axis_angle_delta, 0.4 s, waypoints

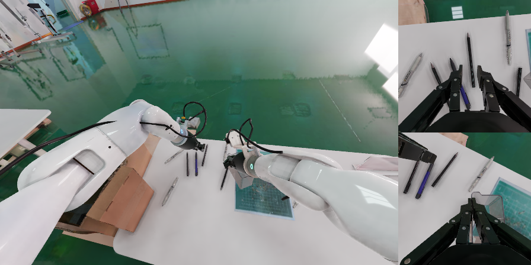R 565 50 120, 51 35 -79, 56 -83 -1, 2. L 610 203 89, 41 -11 -91, -7 -99 8, 26. Camera 215 21 707, 61 26 -75, 25 -96 -12

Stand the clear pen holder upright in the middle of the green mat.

right position: 2.7 -4.7 0.0; rotation: 0.01 -0.06 -1.00 12.5; gripper: 0.0
left position: 0.3 -0.4 -0.9; rotation: -0.01 0.20 0.98 2.4; gripper: 2.6
